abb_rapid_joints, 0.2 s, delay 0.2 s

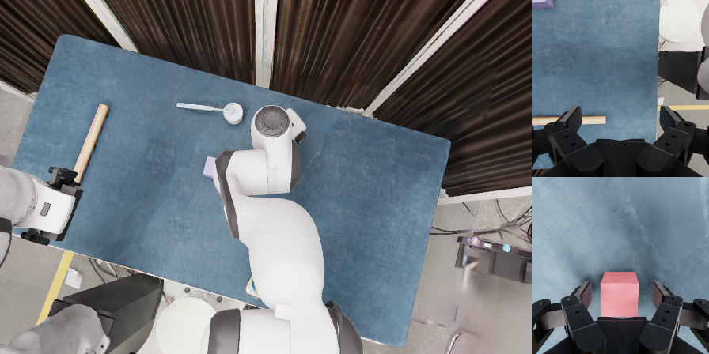R joints 3 38 12 -108 -11 145 10, 611 -94 22, 0 1 -100, -56 -83 -1, 65. L joints 0 -39 0 -153 0 112 45, 326 248 301, -4 1 -100, -100 1 4, 85. Camera 403 -150 1107, 13 4 -99, 30 -95 0
T_ROB_R: MoveAbsJ [2.9,37.6,11.7,-108.2,-11.2,144.5,10.3], vmax, fine, tool0;
T_ROB_R: g_MoveTo 64.8;
T_ROB_L: MoveAbsJ [-0.2,-39.5,-0.4,-153.1,0.0,111.6,45.1], vmax, fine, tool0;
T_ROB_L: g_MoveTo 84.9;

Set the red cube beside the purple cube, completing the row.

T_ROB_R: MoveAbsJ [3.6,37.9,10.9,-107.8,-11.5,144.6,10.9], vmax, fine, tool0;
T_ROB_R: g_MoveTo 11.1;
